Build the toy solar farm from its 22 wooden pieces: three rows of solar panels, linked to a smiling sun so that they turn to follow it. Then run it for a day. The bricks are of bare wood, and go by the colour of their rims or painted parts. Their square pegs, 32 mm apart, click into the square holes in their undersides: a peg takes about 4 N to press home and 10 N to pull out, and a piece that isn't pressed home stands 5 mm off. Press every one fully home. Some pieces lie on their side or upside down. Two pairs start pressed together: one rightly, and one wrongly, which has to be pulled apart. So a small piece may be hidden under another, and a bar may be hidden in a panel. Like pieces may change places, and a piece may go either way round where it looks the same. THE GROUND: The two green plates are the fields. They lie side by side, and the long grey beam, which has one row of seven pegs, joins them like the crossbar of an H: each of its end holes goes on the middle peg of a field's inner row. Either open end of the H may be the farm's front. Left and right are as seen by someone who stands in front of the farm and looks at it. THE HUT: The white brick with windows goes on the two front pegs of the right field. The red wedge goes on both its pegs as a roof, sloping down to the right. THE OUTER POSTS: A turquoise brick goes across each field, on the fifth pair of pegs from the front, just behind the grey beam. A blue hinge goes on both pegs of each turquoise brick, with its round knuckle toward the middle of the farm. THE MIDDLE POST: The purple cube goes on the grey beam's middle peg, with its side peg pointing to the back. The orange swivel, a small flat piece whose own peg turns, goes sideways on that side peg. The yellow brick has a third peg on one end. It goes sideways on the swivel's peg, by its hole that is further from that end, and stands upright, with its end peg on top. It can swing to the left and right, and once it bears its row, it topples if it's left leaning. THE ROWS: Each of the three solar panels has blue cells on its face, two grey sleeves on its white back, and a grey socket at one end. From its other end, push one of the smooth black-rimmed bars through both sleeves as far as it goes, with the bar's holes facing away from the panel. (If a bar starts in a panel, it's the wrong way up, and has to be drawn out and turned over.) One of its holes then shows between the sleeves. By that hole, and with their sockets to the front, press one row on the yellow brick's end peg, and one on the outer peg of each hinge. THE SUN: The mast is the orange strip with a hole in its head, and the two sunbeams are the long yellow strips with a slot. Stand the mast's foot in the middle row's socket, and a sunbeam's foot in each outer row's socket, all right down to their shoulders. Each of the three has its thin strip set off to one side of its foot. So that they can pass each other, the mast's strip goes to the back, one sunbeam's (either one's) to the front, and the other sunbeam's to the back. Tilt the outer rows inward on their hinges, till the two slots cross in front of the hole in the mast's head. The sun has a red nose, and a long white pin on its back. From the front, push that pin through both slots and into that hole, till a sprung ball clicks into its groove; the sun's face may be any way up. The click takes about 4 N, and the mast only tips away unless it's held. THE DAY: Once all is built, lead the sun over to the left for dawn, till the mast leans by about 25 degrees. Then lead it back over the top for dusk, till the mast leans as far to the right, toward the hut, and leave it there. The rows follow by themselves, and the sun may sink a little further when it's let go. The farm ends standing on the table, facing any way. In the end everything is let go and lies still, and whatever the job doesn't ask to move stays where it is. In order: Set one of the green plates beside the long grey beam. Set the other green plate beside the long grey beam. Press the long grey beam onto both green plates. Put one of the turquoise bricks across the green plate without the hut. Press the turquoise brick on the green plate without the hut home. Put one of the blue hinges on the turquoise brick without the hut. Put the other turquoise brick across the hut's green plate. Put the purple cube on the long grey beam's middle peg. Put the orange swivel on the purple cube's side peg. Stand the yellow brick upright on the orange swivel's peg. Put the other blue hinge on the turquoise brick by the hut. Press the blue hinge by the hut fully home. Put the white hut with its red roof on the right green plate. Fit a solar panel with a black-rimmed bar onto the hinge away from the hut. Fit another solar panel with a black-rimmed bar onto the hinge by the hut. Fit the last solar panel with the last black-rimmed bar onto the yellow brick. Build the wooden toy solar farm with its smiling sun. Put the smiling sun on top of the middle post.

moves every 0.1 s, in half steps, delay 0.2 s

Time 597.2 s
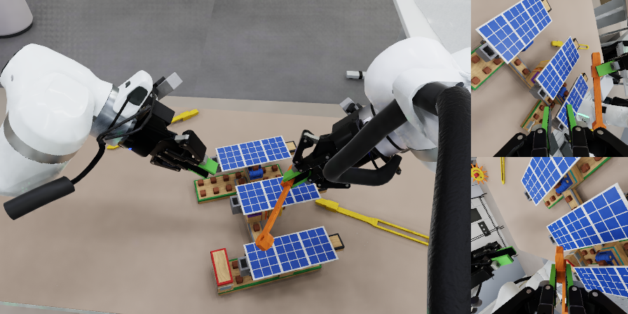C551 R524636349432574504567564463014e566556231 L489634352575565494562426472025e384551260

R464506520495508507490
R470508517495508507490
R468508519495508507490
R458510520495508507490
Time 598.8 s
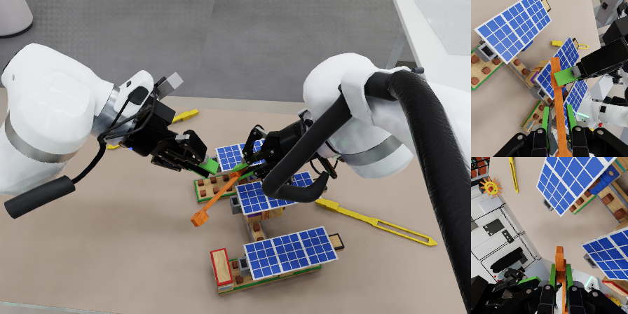C551 R502642357425566507554566448014e574553246 L489634352575565493561426472025e384551260

hold
hold
hold
hold
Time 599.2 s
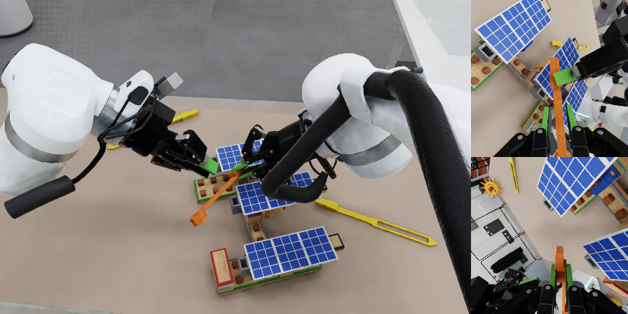C551 R502642358425566507554566448014e575553246 L489634352575565493561426472025e384551260

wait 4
L514514499502498500500
L526524497
L530528497
L518516500
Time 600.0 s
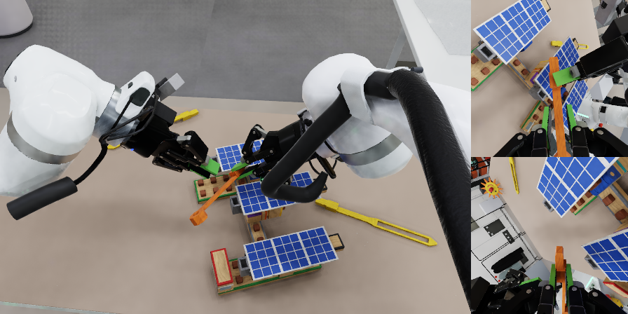C551 R502642358425566507553566448014e575553247 L491636352575565494561426472025e385551261

L512508503
L512510501
L514512499
L512508501
